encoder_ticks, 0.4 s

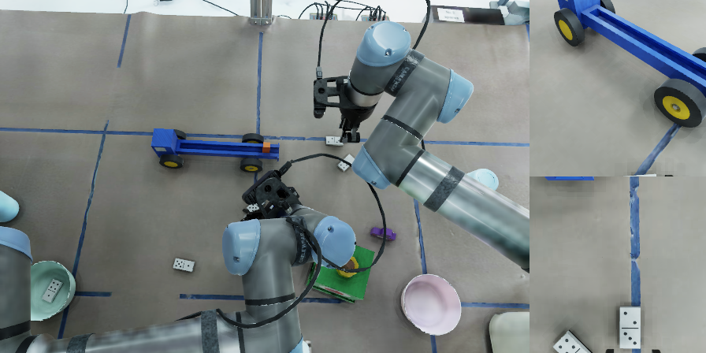R joints 45 -49 74 -81 119 -35, 594 -218 54, 0 -1 -100, 100 -2 0, 35. L joints -14 -152 -70 -74 -70 -126, 411 -8 31, 41 40 -82, 69 -72 0, 57. Camera 195 -22 807, 35 0 -94, 2 -100 1
2561,1488,2892,1126,3404,1647,35,1887,321,1257,1208,1250,611,57

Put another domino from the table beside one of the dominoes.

2561,1488,2892,1126,3404,1647,34,1887,311,1187,1285,1251,610,56
